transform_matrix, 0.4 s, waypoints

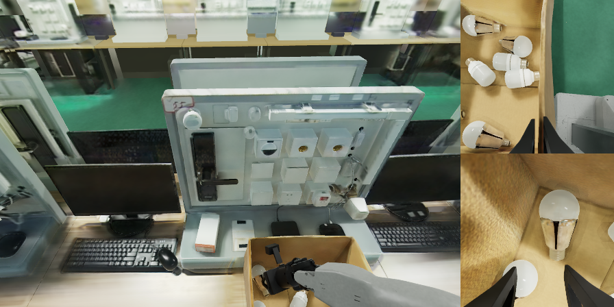R 486 -71 135, 26 37 -89, 40 -88 -25, 42. L 285 -77 248, 5 -67 -74, -100 -9 0, 7. Base. Camera 156 59 980, 77 1 -64, 1 -100 0
right matrix: 0.880 0.396 0.263 0.486 0.287 -0.883 0.371 -0.071 0.379 -0.251 -0.891 0.135; gripper: 0.042
left matrix: 0.065 -0.996 0.055 0.285 -0.739 -0.085 -0.669 -0.077 0.671 0.003 -0.742 0.248; gripper: 0.007
base: 0.000 0.000 0.000

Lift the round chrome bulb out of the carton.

right matrix: 0.881 0.395 0.261 0.485 0.287 -0.883 0.370 -0.071 0.377 -0.251 -0.892 0.103; gripper: 0.041
left matrix: 0.065 -0.996 0.054 0.285 -0.738 -0.084 -0.669 -0.077 0.671 0.003 -0.741 0.248
